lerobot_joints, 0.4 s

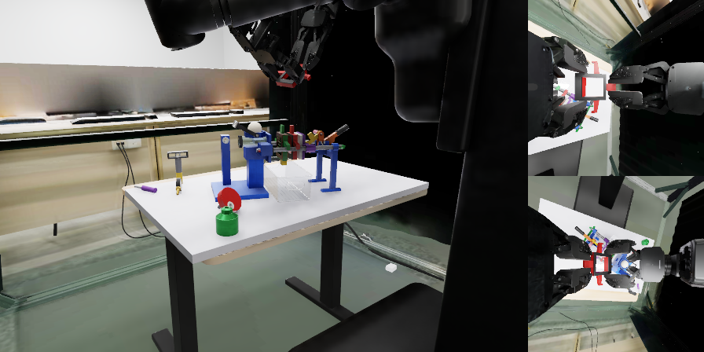R joints 46 -141 -68 -112 -68 42 48, 422 -27 360, 3 41 -91, 97 20 12, 18. L joints -67 58 -51 -130 64 56 -26, 417 24 315, 23 -75 -62, -97 -19 -12, 64. Camera -407 690 313, 79 -55 -26, -57 -82 0
{"right_j1.pos": 46.1, "right_j2.pos": -141.2, "right_j3.pos": -68.2, "right_j4.pos": -112.3, "right_j5.pos": -68.2, "right_j6.pos": 41.6, "right_j7.pos": 48.2, "right_grip.pos": 22, "left_j1.pos": -66.8, "left_j2.pos": 57.8, "left_j3.pos": -50.9, "left_j4.pos": -130.0, "left_j5.pos": 64.0, "left_j6.pos": 56.0, "left_j7.pos": -25.8, "left_grip.pos": 78}

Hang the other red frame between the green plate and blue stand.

{"right_j1.pos": 46.1, "right_j2.pos": -141.0, "right_j3.pos": -68.2, "right_j4.pos": -112.4, "right_j5.pos": -68.2, "right_j6.pos": 41.5, "right_j7.pos": 48.0, "right_grip.pos": 0, "left_j1.pos": -66.7, "left_j2.pos": 57.8, "left_j3.pos": -50.9, "left_j4.pos": -130.0, "left_j5.pos": 64.0, "left_j6.pos": 56.0, "left_j7.pos": -25.8, "left_grip.pos": 94}
